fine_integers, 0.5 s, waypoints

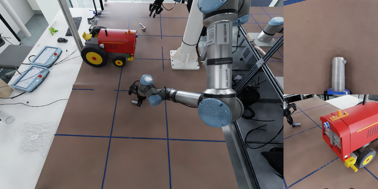R 327 -248 307, 43 61 -67, 81 -58 -1, 38. L 416 528 16, 16 -2 -99, -27 -96 -2, 33. Camera 375 1114 1009, 2 -56 -83, -100 -3 0
32737,-24788,30716,-22849,-11717,-10113,3799,41626,52841,1630,30999,-4270,2570,3286

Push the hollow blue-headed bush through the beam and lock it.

33153,-22273,30716,-22566,-13185,-9738,3138,41643,52341,5130,30995,-4294,2570,0
